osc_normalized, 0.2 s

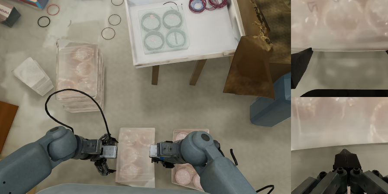R 244 -45 29, 1 36 -93, 100 1 1, 0. L 238 106 22, 0 -50 -87, -100 -1 0, 101. Camera 104 -8 1197, 30 2 -95, 5 -100 0

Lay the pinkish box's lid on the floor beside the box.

[-0.001, 0.001, -0.069, 0.000, 0.000, 0.000, 0.99, 0.000, -0.001, -0.067, 0.000, 0.000, 0.000, -1.00]
